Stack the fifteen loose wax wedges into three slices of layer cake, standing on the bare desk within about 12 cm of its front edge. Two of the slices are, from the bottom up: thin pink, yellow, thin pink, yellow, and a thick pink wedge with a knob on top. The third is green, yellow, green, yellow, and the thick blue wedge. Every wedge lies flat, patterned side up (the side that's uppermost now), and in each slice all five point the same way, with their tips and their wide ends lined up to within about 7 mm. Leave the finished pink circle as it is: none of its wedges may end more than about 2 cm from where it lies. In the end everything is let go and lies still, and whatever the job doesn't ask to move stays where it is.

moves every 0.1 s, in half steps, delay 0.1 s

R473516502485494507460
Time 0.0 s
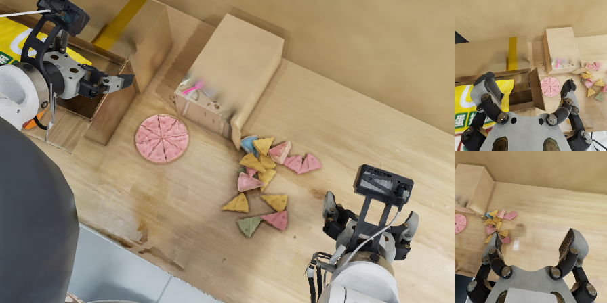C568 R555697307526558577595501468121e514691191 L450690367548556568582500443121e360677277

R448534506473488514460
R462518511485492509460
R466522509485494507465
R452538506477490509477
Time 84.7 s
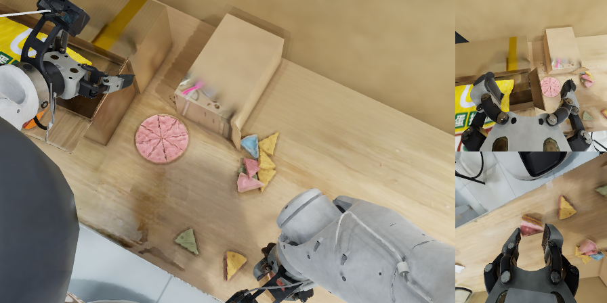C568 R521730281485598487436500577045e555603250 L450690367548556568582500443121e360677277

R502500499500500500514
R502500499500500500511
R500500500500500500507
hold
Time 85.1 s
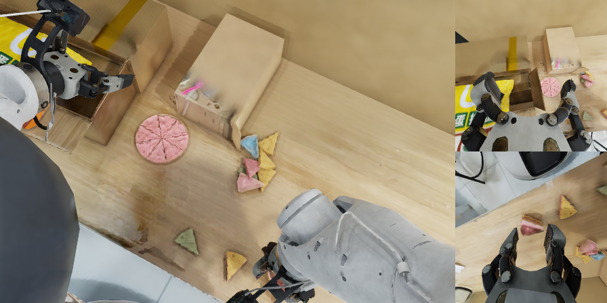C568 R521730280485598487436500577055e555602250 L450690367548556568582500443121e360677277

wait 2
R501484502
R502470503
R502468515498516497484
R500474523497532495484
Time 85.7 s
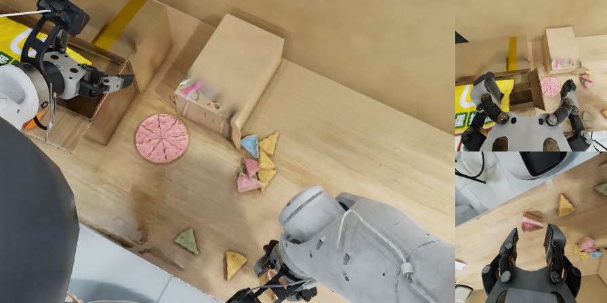C568 R522727281486598487438501579052e555601249 L450690367548556568582500443121e360677277

R500484542499536494490
R501490551499536494500
R500496554496536493500e469498533
R501498551496536493500e462498537
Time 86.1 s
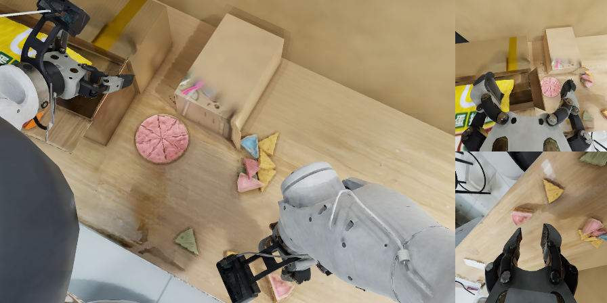C568 R522724289487598488461506592040e553600251 L450690367548556568582500443121e360677277

R505500551496534493500
R505502546494534494500
R502504546494536494500
R500504547494536494500
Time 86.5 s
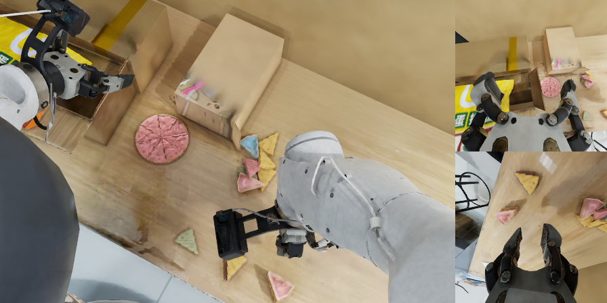C568 R522724299488598488487511599040e547601258 L450690367548556568582500443121e360677277

R502506546494536494500
R504506545495536496500
R503506540493536497500
R503506540492538498500
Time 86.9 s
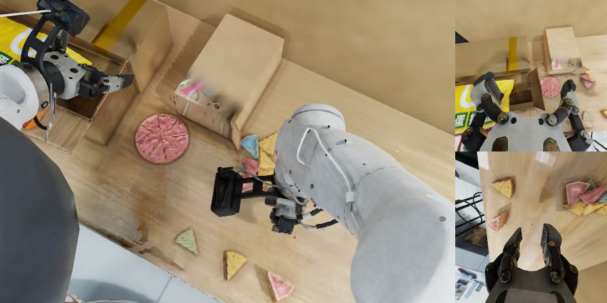C568 R522724308487598487515515598040e541605263 L450690367548556568582500443121e360677277

R502506538492536498500
R503508536493534497500
R502508534493536497500
R502508534492538498500
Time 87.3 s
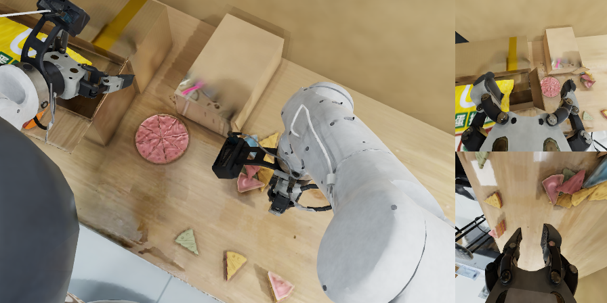C568 R522725315484598485540520589040e536610267 L450690367548556568582500443121e360677277

R505508535493538500500
R504508533493536500500e500550504
R502508529493536500500e503552501
R494508529494536506500
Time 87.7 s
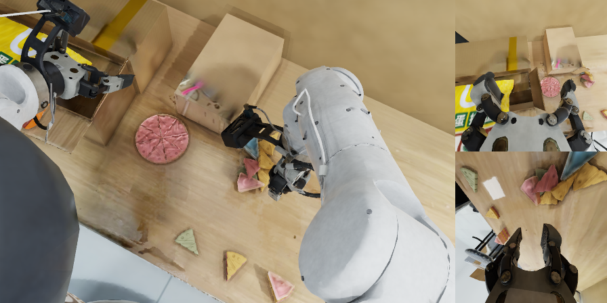C568 R523727322482597484563524574040e533618269 L450690367548556568582500443121e360677277

R496508528493538504500
R499508529493540504500
R495508526493536504500
R498508524495536503500
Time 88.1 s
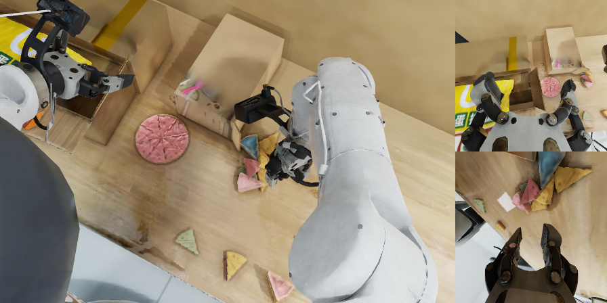C568 R523728327475596485580529552040e532627270 L450690367548556568582500443121e360677277

R496508524496538505500
R499508522494538506500
R498508520494536506500
R495510519494536506500
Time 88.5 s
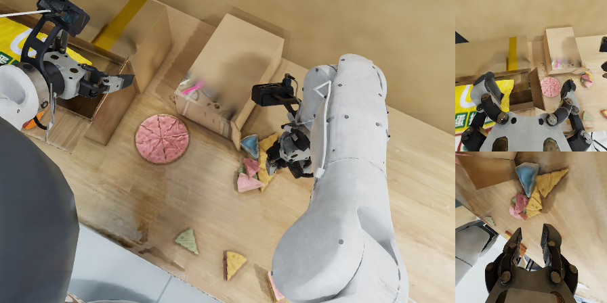C568 R523729332469594488590533528040e528637270 L450690367548556568582500443121e360677277

R496508516495538508500
R496510516495540508500e492524495
R499506514495538508500
R500504516497536507500
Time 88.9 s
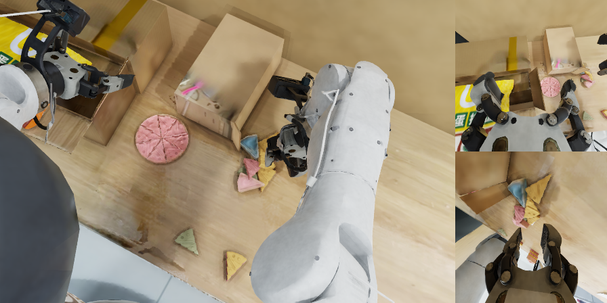C568 R523730335463593495593538501040e523645269 L450690367548556568582500443121e360677277

R501506513498536508500
R500506512498538508500
R502508508498538508500
R495514508498538508500
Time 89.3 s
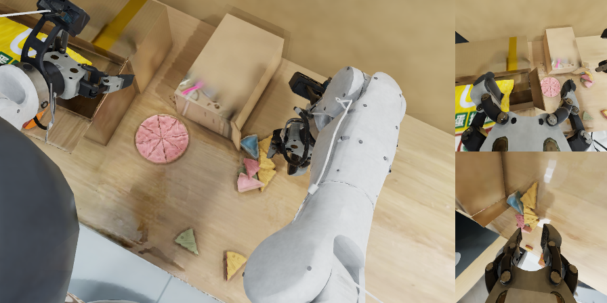C568 R523731338458591503587542475040e521649268 L450690367548556568582500443121e360677277

R498510504499522505500
R498502501501506502500e486500504
Re491494505
R493496504
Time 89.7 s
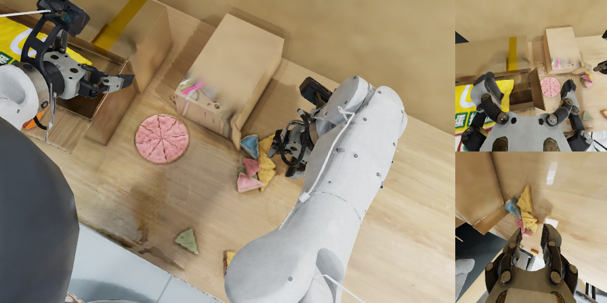C568 R523733338457590508583543464040e516653267 L450690367548556568582500443121e360677277

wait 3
R498500501e507496500
R499502505500498500500e515490502
R500504512501496497500e530482503
R502502515501494495500e537476503
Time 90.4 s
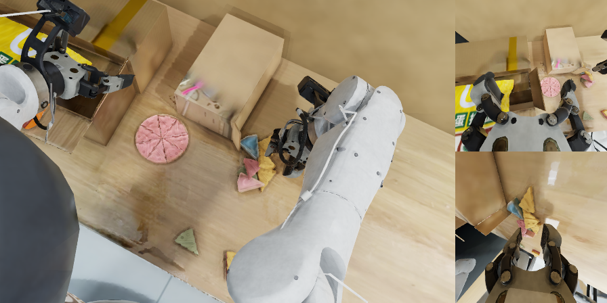C568 R523733339456590508583544464040e517652267 L450690367548556568582500443121e360677277

R503502512503494493500e540470501
R501502506503494493500e539470499
R498502504503494493500e553460498
R495504499501494495500e576444494
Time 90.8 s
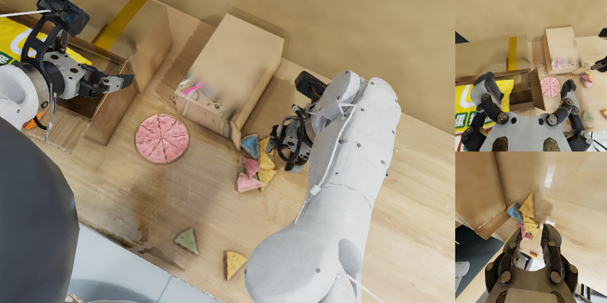C568 R523734341460591508586540469040e521649268 L450690367548556568582500443121e360677277

R494502494502494496500e604426490
R484496496e631416484
R478496495503500505500e653418475
R471498492501500506500e667430466
